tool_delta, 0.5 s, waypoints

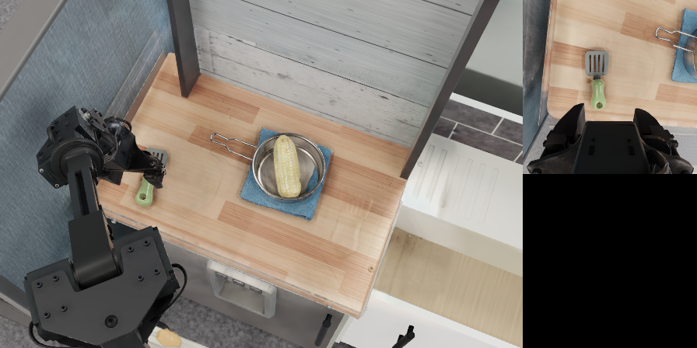R -157 774 337, 26 96 8, 95 -25 -18, 54. Camera 850, 0 92 40, 100 0 0

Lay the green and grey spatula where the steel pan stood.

R503502485501500500501
